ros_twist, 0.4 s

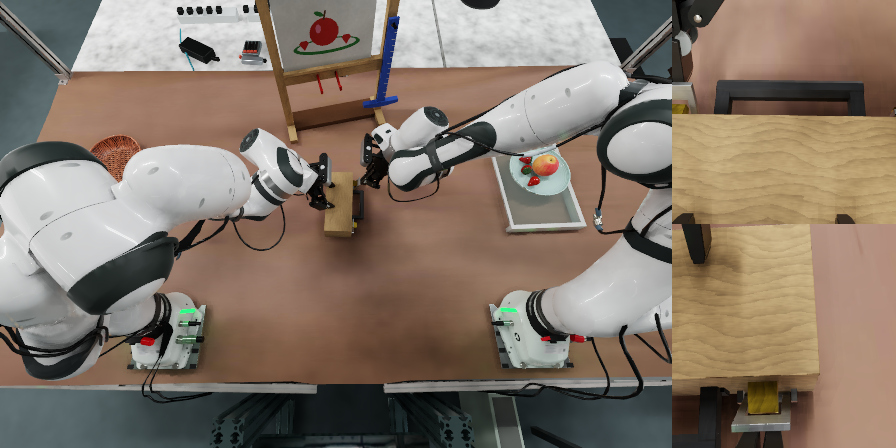R 436 -68 53, 2 43 -90, 100 -5 -1, 5. L 373 43 67, -1 -53 -85, -100 2 -1, 71. Camera -58 18 928, 36 1 -93, 0 -100 -1

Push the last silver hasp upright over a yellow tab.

right_twist: {linear: {x: 0.001, y: 0.023, z: 0.003}, angular: {x: 0.00, y: 0.00, z: 0.00}}
right_gripper: {position: 0.006}
left_twist: {linear: {x: 0.000, y: 0.000, z: 0.000}, angular: {x: 0.00, y: 0.00, z: 0.00}}
left_gripper: {position: 0.070}
